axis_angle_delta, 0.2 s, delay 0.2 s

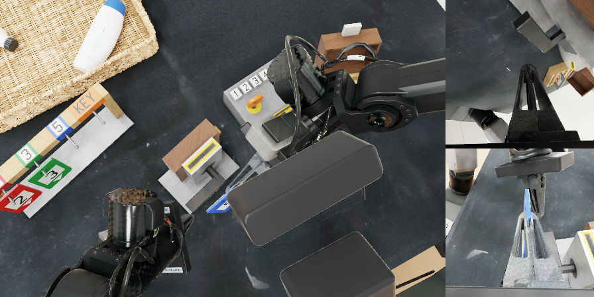R 251 27 215, -17 94 -29, 98 14 -14, 4. L 253 110 128, 18 -49 -85, 89 -29 36, 0. Camera 199 76 817, 18 -10 -98, -49 -87 0

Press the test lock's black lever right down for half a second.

right position: 4.9 -0.3 1.1; rotation: 0.98 0.01 0.19 9.9; gripper: 0.0
left position: 0.4 0.6 -0.3; rotation: -0.01 -0.86 -0.51 3.0
